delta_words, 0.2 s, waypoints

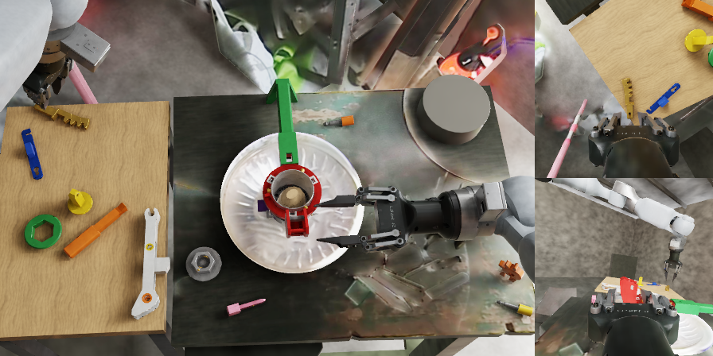R 80 869 349, -100 -1 -6, -6 -11 99, 48. L -359 907 585, -27 96 8, -45 -5 -89, 34. Camera 959, 0 90 44, 100 0 0

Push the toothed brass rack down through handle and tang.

R right 0 tipaway 0 open 1 L left 1 down 2 tipaway 0 close 1
